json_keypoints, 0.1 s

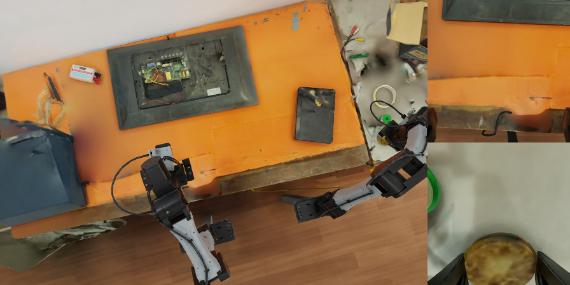R 190 -541 14, 1 2 -100, -85 -53 -2, 53. L 271 278 304, 47 2 -88, 0 -100 -2, 98. Camera 185 155 1408, 11 -3 -99, -25 -97 0
{"right": {"points": [189.2, -543.7, 133.9, 220.7, -521.8, 14.5, 159.2, -560.3, 13.3]}, "left": {"points": [215.4, 275.7, 410.5, 271.5, 219.1, 303.1, 271.2, 337.2, 305.6]}}

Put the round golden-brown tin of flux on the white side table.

{"right": {"points": [186.7, -543.8, 134.7, 226.7, -519.1, 14.6, 145.8, -567.6, 14.7]}, "left": {"points": [215.3, 275.7, 410.5, 271.4, 219.0, 303.1, 271.2, 337.2, 305.7]}}
